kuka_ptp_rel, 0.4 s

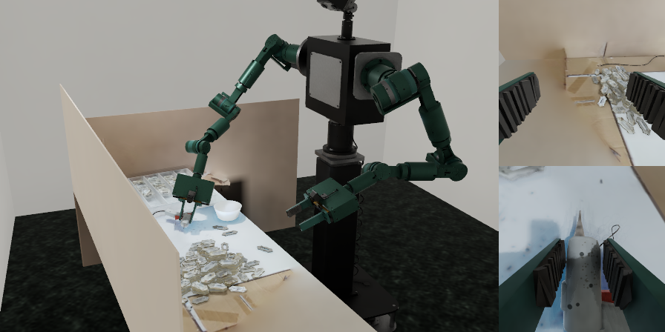R joints -53 80 48 -44 43 37 -39, 563 -87 44, 40 42 -81, 89 -40 22, 34. L joints 117 99 -91 -122 26 28 -23, 352 468 263, 93 0 -38, 1 -100 3, 80. Camera 944 1679 916, -32 -88 -34, -94 34 0

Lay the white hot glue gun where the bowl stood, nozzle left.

R: PTP_REL {A1 1.72, A2 0.33, A3 1.87, A4 7.28, A5 12.61, A6 0.19, A7 -22.28}
R: GRIP(23.0)
